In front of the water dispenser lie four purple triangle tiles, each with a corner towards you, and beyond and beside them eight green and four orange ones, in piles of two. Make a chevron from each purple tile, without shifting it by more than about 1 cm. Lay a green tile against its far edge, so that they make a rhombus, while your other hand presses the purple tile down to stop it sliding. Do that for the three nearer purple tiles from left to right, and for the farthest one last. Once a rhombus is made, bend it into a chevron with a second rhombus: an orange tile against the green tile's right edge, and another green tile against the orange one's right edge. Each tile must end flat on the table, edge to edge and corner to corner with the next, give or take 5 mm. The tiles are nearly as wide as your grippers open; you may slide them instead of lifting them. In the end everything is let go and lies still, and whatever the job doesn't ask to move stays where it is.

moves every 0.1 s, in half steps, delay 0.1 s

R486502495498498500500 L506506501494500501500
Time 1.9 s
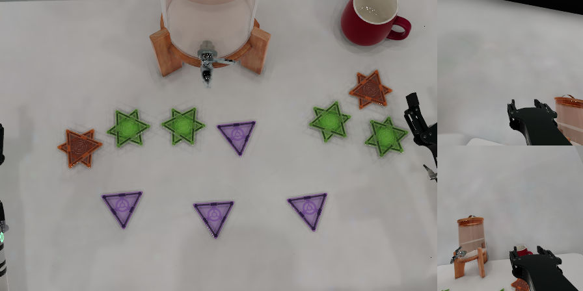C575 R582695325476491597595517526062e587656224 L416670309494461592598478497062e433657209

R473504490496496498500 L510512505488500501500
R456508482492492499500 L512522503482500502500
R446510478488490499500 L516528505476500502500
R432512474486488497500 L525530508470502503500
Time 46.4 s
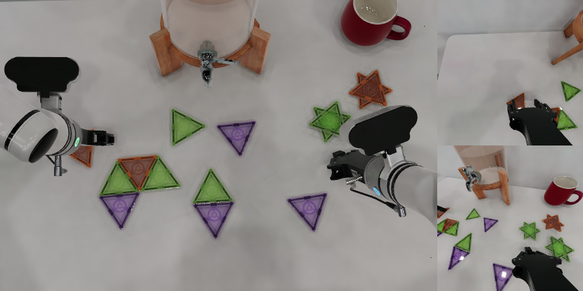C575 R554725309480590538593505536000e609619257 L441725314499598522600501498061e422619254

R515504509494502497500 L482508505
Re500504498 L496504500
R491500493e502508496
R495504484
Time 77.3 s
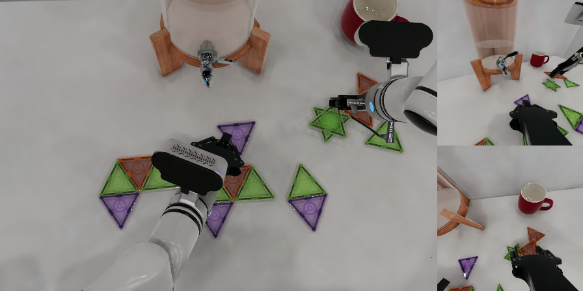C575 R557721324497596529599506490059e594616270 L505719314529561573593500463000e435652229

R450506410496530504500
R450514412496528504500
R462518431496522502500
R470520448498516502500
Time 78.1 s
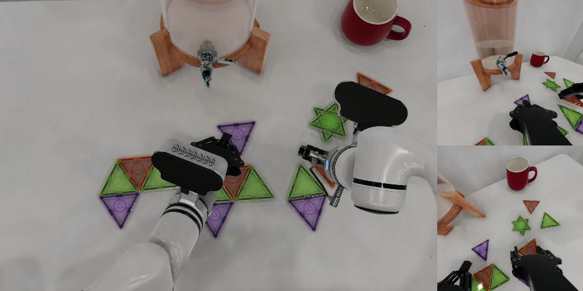C575 R545724304501596527593509464059e591623269 L505719314529561573593500463000e435652229

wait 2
R500510500502500498500
R500518500506500498500
R500520496506500498500
R499518494504500498500
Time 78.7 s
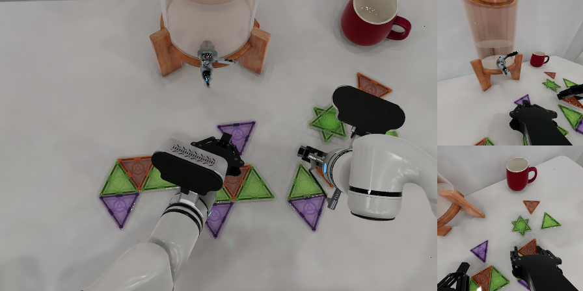C575 R546726305502595531593509464059e590624268 L505719314529561573593500463000e435652229

R498512496
R500512496
R498514498
R496510494
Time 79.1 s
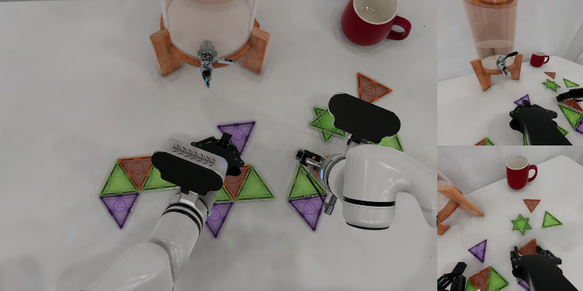C575 R545728304503595531593509464059e589627267 L505719314529561573593500463000e435652229

R493504493
R496502496
hold
hold
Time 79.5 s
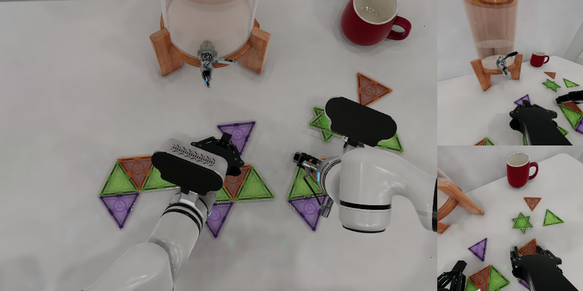C575 R544729303503595531593509464059e588627267 L505719314529561573593500463000e435652229

hold
hold
hold
R500500500500500500514
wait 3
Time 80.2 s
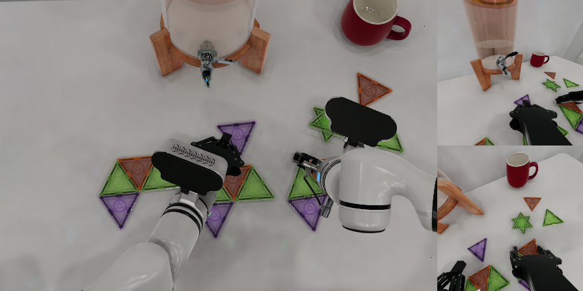C575 R544729303503595531593509464062e589627267 L505719314529561573593500463000e435652229

R504496498496500500500
R508492497494500502500
R506480503494500502500
R504472502494500502500
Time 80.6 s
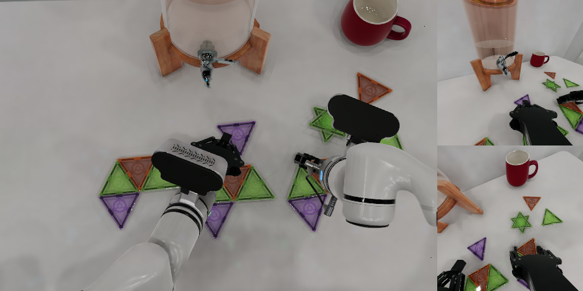C575 R545728302502596527593508464062e590625268 L505719314529561573593500463000e435652229

R513474511498490500500
R528480520500482498500
R549482532500472496500
R563484539498464494500
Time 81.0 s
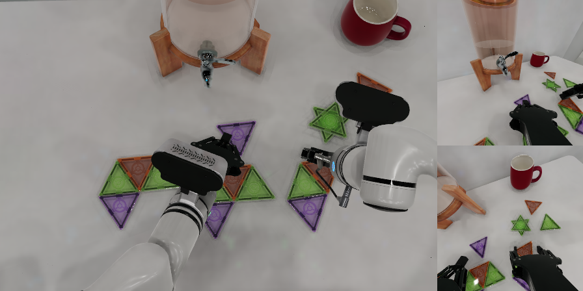C575 R549723306499597526598507480062e595619268 L505719314529561573593500463000e435652229

R580492547499462494500
R583498551499458494500
R580508547498462494500
R572514546500466496500
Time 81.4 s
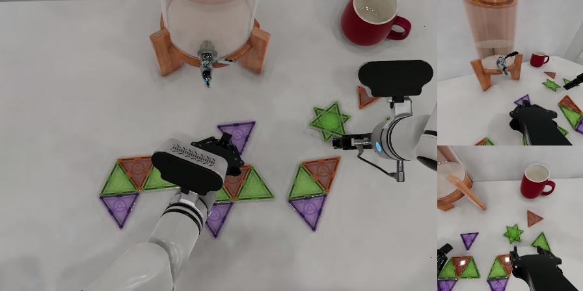C575 R564723315495597523599502514062e601613267 L505719314529561573593500463000e435652229

R555520534500474496500
R542522521498484496500
R515514507498492500500
R502504502
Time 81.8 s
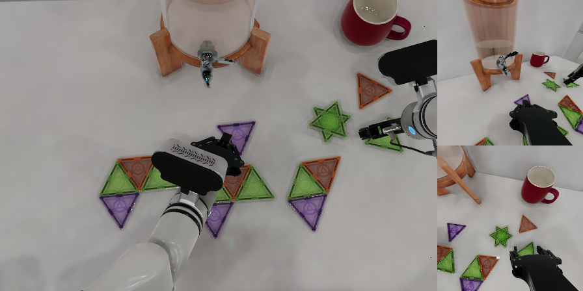C575 R573726320494597522596499529062e602613266 L505719314529561573593500463000e435652229

hold
hold
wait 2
R500512498502500502500
R500520498
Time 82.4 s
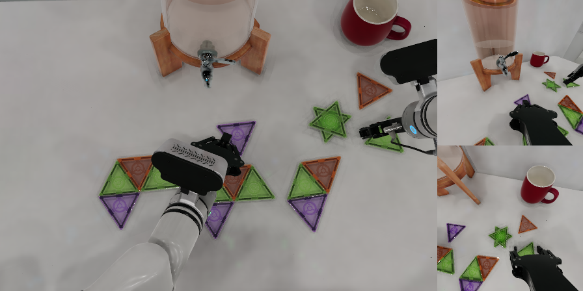C575 R572727320493597523596500529062e602614266 L505719314529561573593500463000e435652229

R502518496502500500500
R498510494
R495508490498500498500
R495506492
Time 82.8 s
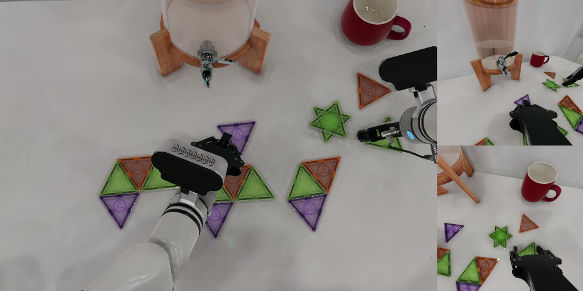C575 R572730319493597523596500529062e602616265 L505719314529561573593500463000e435652229

R499502492
R503500488496500498500
R505500488
R505498494
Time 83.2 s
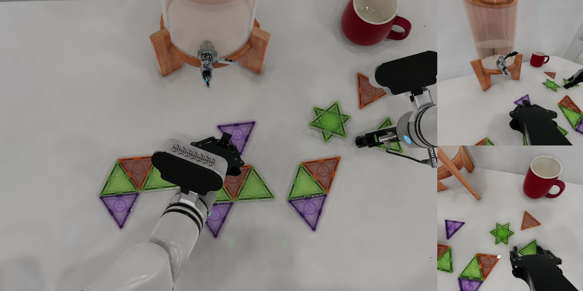C575 R572730317494598521596500528062e601616265 L505719314529561573593500463000e435652229

R504498498
R504500500
R504500500
R504500500
R504500500
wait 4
